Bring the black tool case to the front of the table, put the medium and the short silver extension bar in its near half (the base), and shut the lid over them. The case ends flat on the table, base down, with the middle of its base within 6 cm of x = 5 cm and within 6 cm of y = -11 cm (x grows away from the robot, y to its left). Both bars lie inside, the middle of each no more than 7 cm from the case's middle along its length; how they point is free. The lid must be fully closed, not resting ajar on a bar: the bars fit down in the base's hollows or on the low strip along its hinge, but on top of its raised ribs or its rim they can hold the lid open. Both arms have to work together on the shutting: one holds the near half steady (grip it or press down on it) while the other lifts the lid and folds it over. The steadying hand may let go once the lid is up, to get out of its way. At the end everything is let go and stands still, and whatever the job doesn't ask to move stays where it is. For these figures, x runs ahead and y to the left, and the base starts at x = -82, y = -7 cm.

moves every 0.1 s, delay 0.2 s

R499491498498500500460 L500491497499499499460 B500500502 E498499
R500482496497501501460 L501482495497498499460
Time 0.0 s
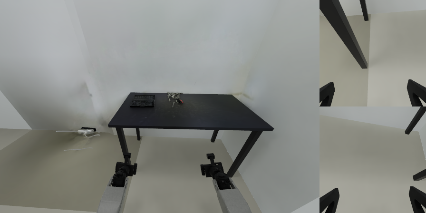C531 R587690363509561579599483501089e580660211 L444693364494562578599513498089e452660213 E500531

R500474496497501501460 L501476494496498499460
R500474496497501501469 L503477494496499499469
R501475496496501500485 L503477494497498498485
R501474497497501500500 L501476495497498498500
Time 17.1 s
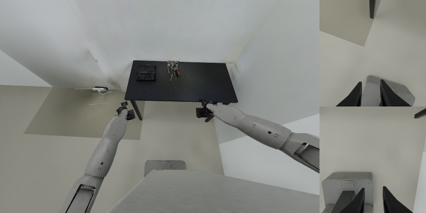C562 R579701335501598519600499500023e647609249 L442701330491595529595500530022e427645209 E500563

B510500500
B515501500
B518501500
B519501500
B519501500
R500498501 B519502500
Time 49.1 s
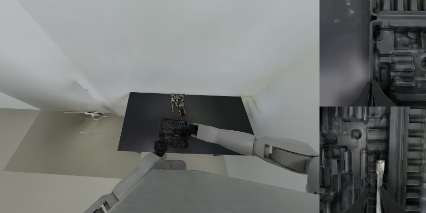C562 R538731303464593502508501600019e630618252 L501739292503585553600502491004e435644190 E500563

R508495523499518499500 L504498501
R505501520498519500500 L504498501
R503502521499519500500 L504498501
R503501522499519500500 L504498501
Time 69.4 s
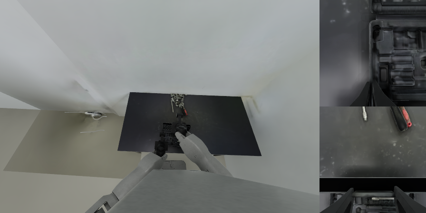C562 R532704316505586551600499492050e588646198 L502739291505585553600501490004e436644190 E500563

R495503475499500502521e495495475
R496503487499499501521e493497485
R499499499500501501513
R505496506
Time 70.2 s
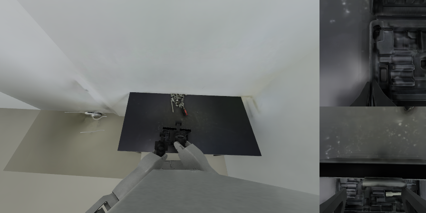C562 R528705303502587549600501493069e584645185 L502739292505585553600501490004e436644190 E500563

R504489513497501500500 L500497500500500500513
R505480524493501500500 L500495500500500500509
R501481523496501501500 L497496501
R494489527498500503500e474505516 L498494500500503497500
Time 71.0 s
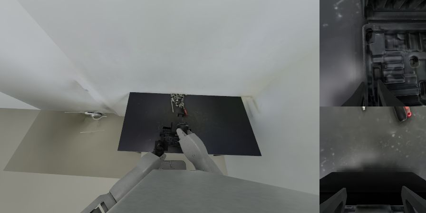C562 R533703318504592539600499492069e575648196 L503736291515584551598492483016e429642191 E500563

R505523509 L474489503499508496500
R504514485 L467493506499505501500
R501506468 L471492504498505501500
R498506461 L475491502497505500500
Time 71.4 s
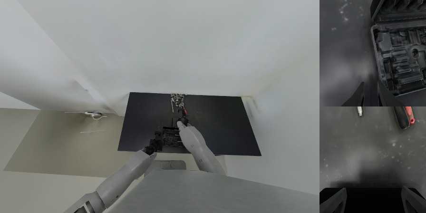C562 R536709324504593537600499492069e575648202 L494733292527584547595485472016e416638193 E500563

R499512459 L466493504497505501500
R501512462 L460493506497505501500
R502512467 L465494505498504501500
R503516463 L464494505498505501500
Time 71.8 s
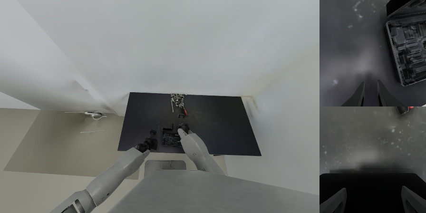C562 R535710314502592538600501491069e578647194 L487730292531586541592482466016e408634195 E500563

R503516462497500500500 L465494503497506501500
R503514466497500500500e501493474 L469493504497505501500
R499516469497499500500e498494479 L479496504
R497517473 L492497503
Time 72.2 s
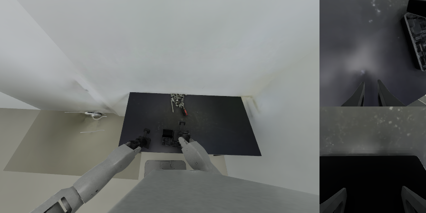C562 R537715301503593537600500491070e581645185 L474728293534587535590481460016e398629198 E500563

R496516477498500501500 L502499500
R496512482 L503499499
R498511486 L502499499
R498511488498499500500
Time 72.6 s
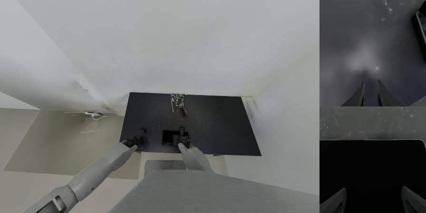C562 R536720293503594535600500492070e581643179 L470728294533588534589482459016e395627200 E500563

R498512488
R499510489e495498494
R499509490e494498493
R498509489
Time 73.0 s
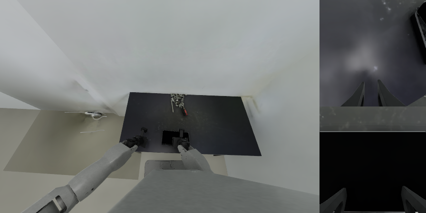C562 R536724290503594534600500493070e581643178 L470728294534588534589482459016e395627200 E500563

R496509490498500501500
R497508492
R497506493
R496503495
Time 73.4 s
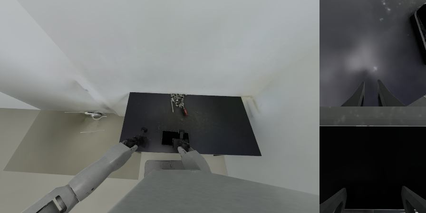C562 R537727289503594533600500492070e581643177 L470728294534588534589482459016e395627200 E500563

R496501495
R496501496
R497501496
R497501495
R497501496
R498501497
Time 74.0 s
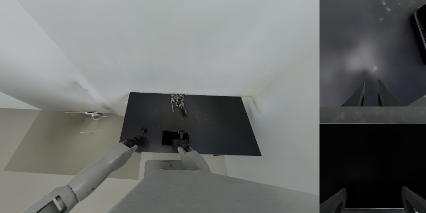C562 R536727288503594533600500492070e581643177 L470728294534588534589482459016e395627200 E500563

hold
hold
hold
R500501500
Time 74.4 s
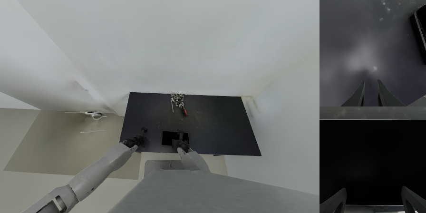C562 R536728287502595532600500493070e580643176 L470728294534588534589482459016e395627200 E500563

R500504500
R501505500
R500504501
R500503502
R500502503
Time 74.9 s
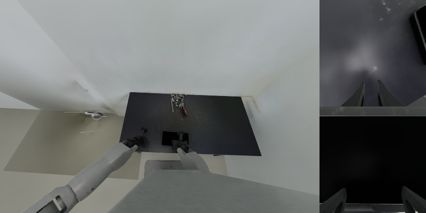C562 R536730286502595532600500492070e580643177 L470728294534588534589482459016e395627200 E500563

R500502503
R500501503
R501502503
R501504502
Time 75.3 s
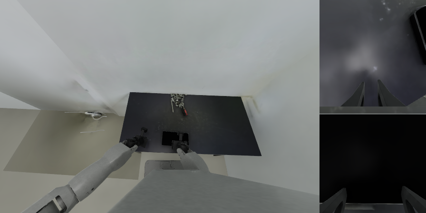C562 R535731286502595532600500492070e580643177 L470728294534588534589482459016e395627200 E500563

R500500500
R500500500
hold
hold
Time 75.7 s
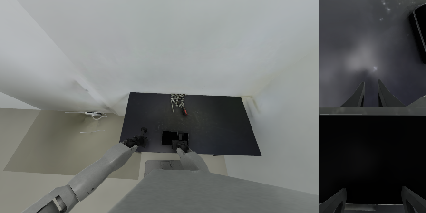C562 R535731287502594533600501492070e580643177 L470728294534588534589482459016e395627200 E500563

R500490500
R500480500
R499468501
R499461501
R499474501e503497493 Le499500499
R498482500
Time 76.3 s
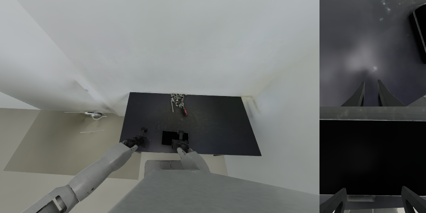C562 R535722287502595532600500493070e580642175 L470728294534588534589482459016e395627200 E500563

R500484499
R502486501
R501493501
R501498500
